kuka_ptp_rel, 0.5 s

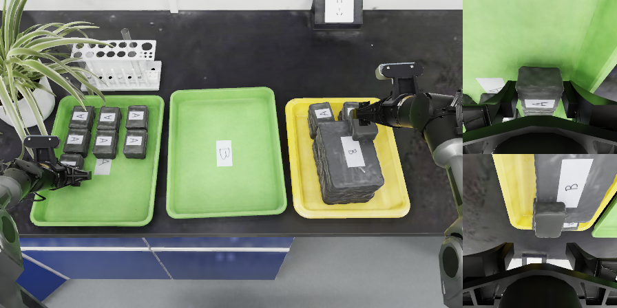R joints -2 102 -82 6 41 -10, 465 -303 194, 58 4 -82, -8 100 0, 80. L joints 23 108 -53 -34 17 53, 381 420 33, 48 1 -88, -2 100 1, 53. Camera -25 6 896, 48 1 -88, 2 -100 -1

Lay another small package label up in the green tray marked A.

R: PTP_REL {A1 0.23, A2 -0.19, A3 0.26, A4 0.16, A5 -0.22, A6 0.14}
R: GRIP(81.0)
L: PTP_REL {A1 -0.02, A2 -0.03, A3 -0.01, A4 0.09, A5 -0.11, A6 -0.19}
L: GRIP(17.4)
